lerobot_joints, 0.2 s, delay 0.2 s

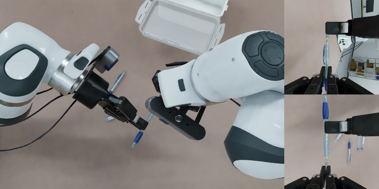R joints 63 -2 -4 -146 -8 168 -86, 295 -63 171, 25 32 -91, 43 81 40, 5. L joints 28 66 -77 -141 -20 171 21, 226 -7 160, -43 -81 -41, -26 -32 91, 8. Camera 0 -3 799, 43 -1 -90, 0 -100 1
{"right_j1.pos": 62.5, "right_j2.pos": -1.6, "right_j3.pos": -4.5, "right_j4.pos": -146.4, "right_j5.pos": -7.7, "right_j6.pos": 168.3, "right_j7.pos": -86.0, "right_grip.pos": 5, "left_j1.pos": 28.1, "left_j2.pos": 65.9, "left_j3.pos": -77.4, "left_j4.pos": -141.4, "left_j5.pos": -19.7, "left_j6.pos": 171.1, "left_j7.pos": 20.7, "left_grip.pos": 9}

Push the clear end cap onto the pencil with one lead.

{"right_j1.pos": 62.3, "right_j2.pos": -1.3, "right_j3.pos": -4.2, "right_j4.pos": -146.0, "right_j5.pos": -7.7, "right_j6.pos": 168.3, "right_j7.pos": -86.0, "right_grip.pos": 0, "left_j1.pos": 28.3, "left_j2.pos": 66.0, "left_j3.pos": -77.5, "left_j4.pos": -141.7, "left_j5.pos": -19.8, "left_j6.pos": 171.6, "left_j7.pos": 20.7, "left_grip.pos": 6}
